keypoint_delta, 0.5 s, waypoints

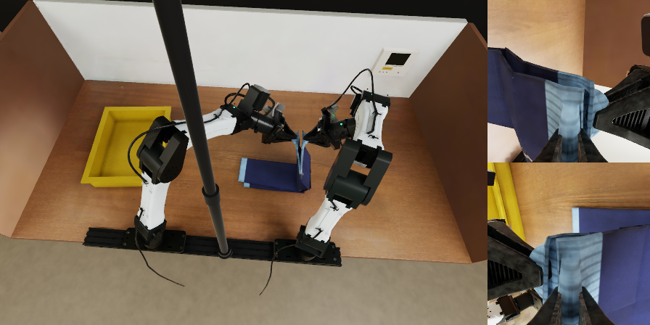R 222 686 497, -70 69 22, 67 73 -14, 11. L 174 694 507, 90 42 -14, 42 -91 -1, 11. Camera 912, 1 86 51, 100 -2 0

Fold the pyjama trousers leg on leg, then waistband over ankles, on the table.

R370565508502504488486488492 L367574503495514504504493503
